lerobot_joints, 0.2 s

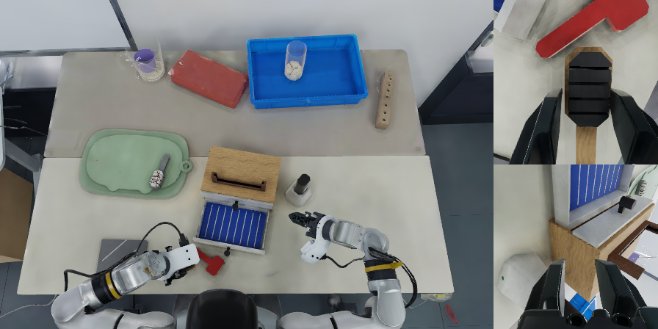R joints -34 -84 28 5 -34 -61 14, 277 -160 117, 39 65 -65, 10 67 73, 23. L joints -27 80 -27 -53 -63 70 -17, 164 131 46, 13 -32 -94, -94 -35 -1, 34. Camera 56 -44 1085, 35 1 -94, 1 -100 -1
{"right_j1.pos": -33.9, "right_j2.pos": -84.1, "right_j3.pos": 28.1, "right_j4.pos": 5.0, "right_j5.pos": -33.9, "right_j6.pos": -60.9, "right_j7.pos": 14.3, "right_grip.pos": 28, "left_j1.pos": -26.7, "left_j2.pos": 79.9, "left_j3.pos": -27.5, "left_j4.pos": -52.6, "left_j5.pos": -62.5, "left_j6.pos": 70.3, "left_j7.pos": -17.1, "left_grip.pos": 41}

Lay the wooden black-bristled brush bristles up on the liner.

{"right_j1.pos": -40.3, "right_j2.pos": -81.6, "right_j3.pos": 28.6, "right_j4.pos": 19.4, "right_j5.pos": -40.4, "right_j6.pos": -73.1, "right_j7.pos": 9.8, "right_grip.pos": 29, "left_j1.pos": -42.8, "left_j2.pos": 76.7, "left_j3.pos": -29.0, "left_j4.pos": -50.4, "left_j5.pos": -68.0, "left_j6.pos": 77.2, "left_j7.pos": -25.7, "left_grip.pos": 0}
